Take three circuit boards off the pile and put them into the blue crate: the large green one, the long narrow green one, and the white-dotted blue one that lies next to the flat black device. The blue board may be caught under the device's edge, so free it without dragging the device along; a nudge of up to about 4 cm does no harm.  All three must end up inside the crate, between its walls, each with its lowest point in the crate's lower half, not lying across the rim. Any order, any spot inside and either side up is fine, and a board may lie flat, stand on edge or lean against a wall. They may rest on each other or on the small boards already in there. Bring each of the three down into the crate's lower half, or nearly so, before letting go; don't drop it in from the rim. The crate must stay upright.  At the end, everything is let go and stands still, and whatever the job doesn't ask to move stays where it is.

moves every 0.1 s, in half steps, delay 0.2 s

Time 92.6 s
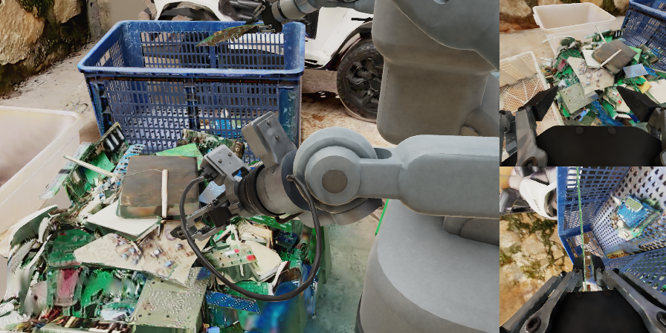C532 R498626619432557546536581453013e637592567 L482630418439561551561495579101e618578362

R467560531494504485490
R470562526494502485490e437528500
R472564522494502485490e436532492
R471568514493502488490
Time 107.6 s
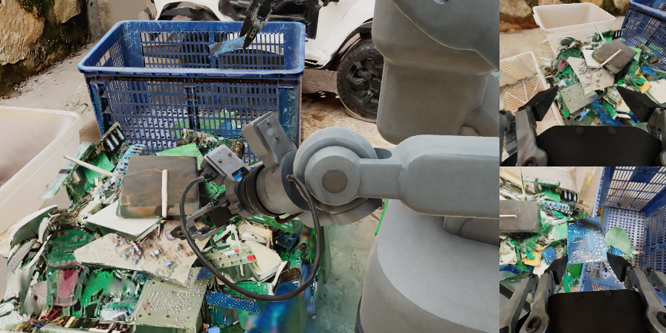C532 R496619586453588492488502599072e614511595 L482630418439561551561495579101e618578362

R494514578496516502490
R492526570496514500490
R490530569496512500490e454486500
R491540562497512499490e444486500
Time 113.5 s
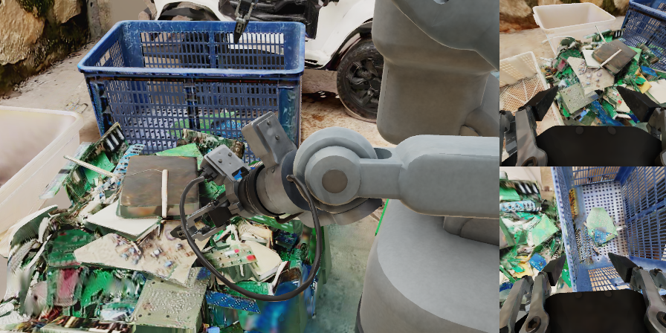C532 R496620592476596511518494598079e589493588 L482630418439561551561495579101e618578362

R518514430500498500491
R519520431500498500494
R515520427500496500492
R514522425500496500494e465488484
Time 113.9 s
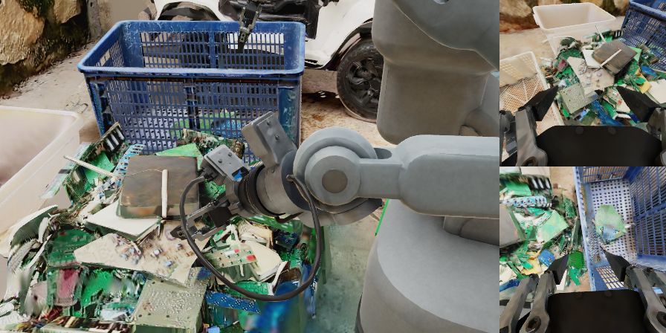C532 R498622578474596511517493598069e585488584 L482630418439561551561495579101e618578362

R514524425500498500492e462492486
R518526428500498500495
R515526427498496501494
R515526427
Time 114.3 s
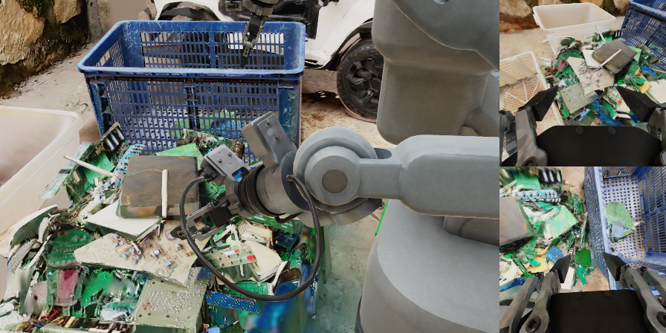C532 R500626564472595511517493598060e578487582 L482630418439561551561495579101e618578362

R516528428499496498494
R516530428
R514530429500496500495e458534504
R514530429498494501500e462542507
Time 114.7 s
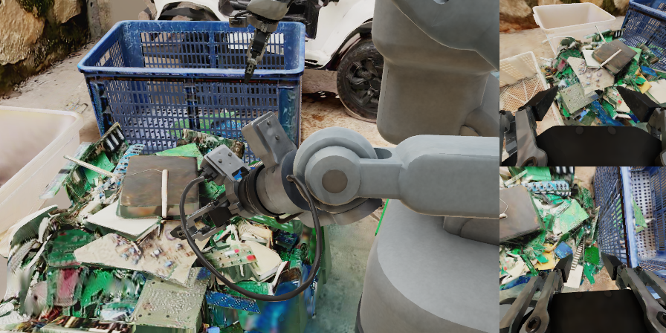C532 R502631550472595511515493599054e569490581 L482630418439561551561495579101e618578362

R515532427496494500500
R514532429
R515534431499496498500
R515536431499494498500e451554497
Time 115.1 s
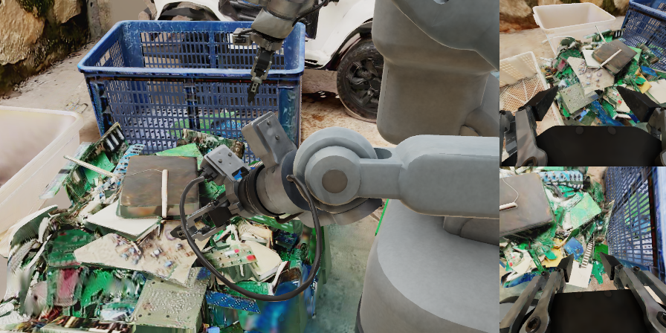C532 R504637537471595510513494599051e560497580 L482630418439561551561495579101e618578362

R515536433497494497495e457562501
R514538429495496498495
R510538435
R511538437497496499500
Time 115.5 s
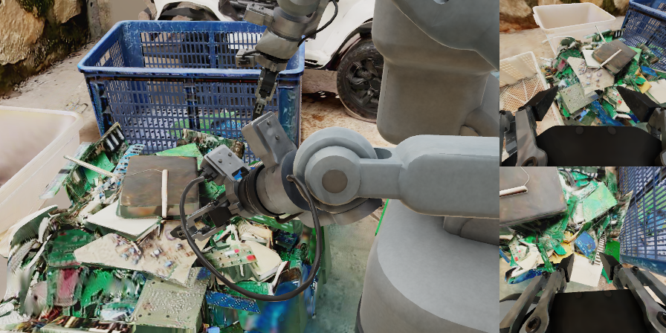C532 R506645524472596508509495599047e549507577 L482630418439561551561495579101e618578362

R511540437497494499500e460566486
R510540440499494498500e462572488
R510542435497496497500
R506540437497496499500
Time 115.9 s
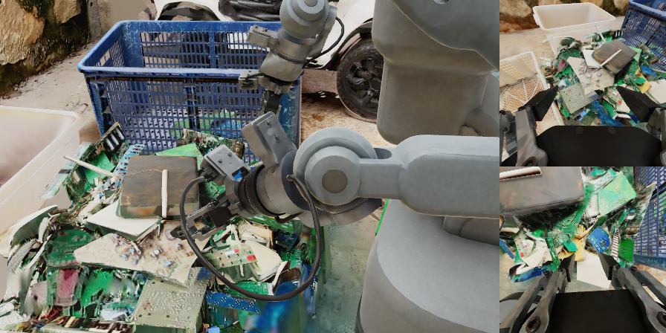C532 R508653511472596506506496600047e539518572 L482630418439561551561495579101e618578362

R508540440497496499500
R510538440497496499500e476574480
R505522465e496558500
R508522466497498497500
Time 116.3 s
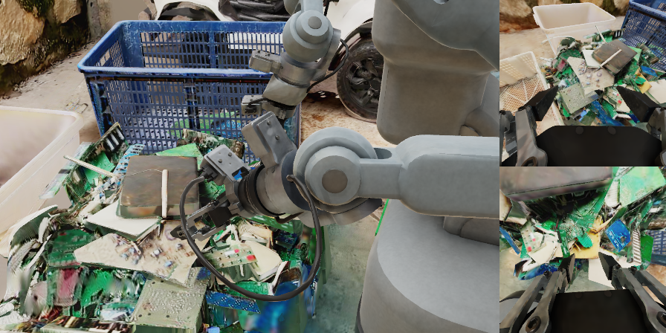C532 R509660499472596504503497600047e531529566 L482630418439561551561495579101e618578362

R502524464
R504524464500496500500
R503520471e501552497
R502516478e510554509
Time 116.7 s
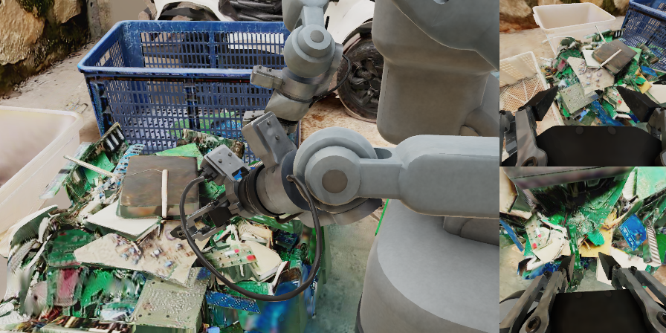C532 R510665491473596502501498600047e529538564 L482630418439561551561495579101e618578362

R507514480497500497500
R502510484
R500508489
R500506489e509532505
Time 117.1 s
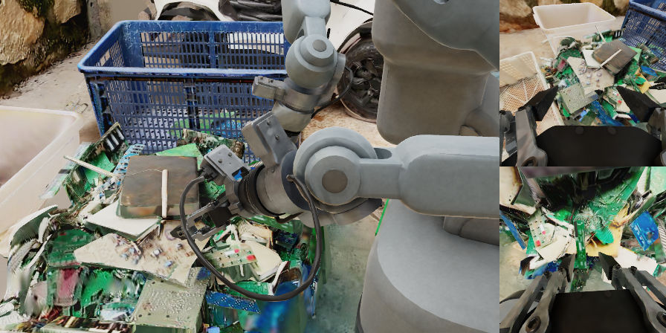C532 R511668488474597502500498600047e529546563 L482630418439561551561495579101e618578362

R500506489e513536510
R502508490
R501506491
R500504494
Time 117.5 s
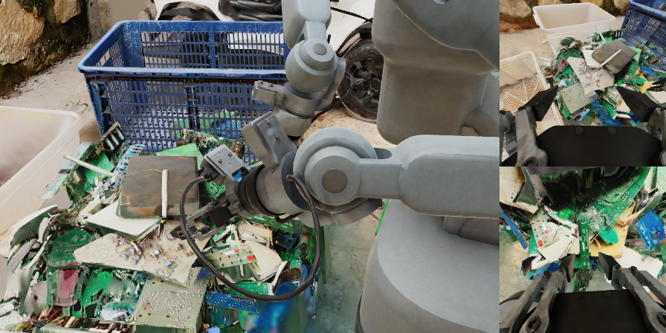C532 R511669485474597501500499600047e530550563 L482630418439561551561495579101e618578362

Re510518509
Re511516511
hold
hold
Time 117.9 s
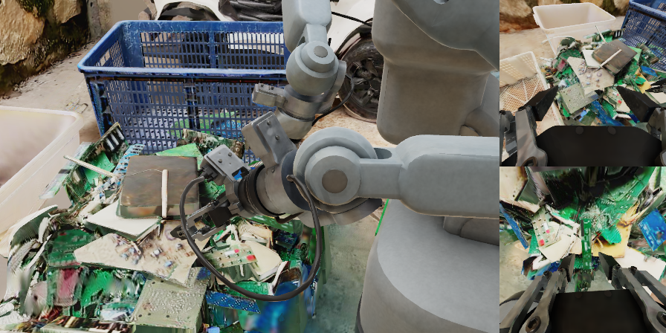C532 R511670484474597501500499600047e530553563 L482630418439561551561495579101e618578362

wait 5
R497520503
R494540507
R496550506
R496546502e518550501
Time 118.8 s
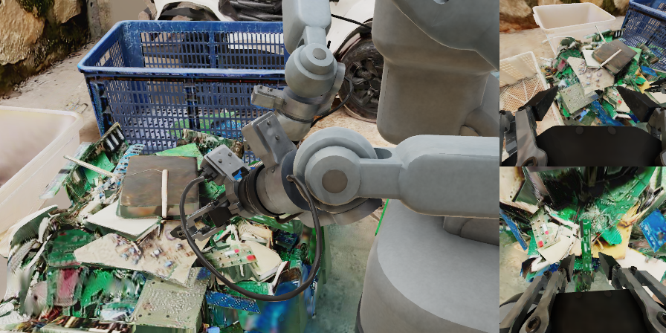C532 R510673485473596501500499600047e532556563 L482630418439561551561495579101e618578362

R495540498e521552504
R497536499
R495524498
R497518497
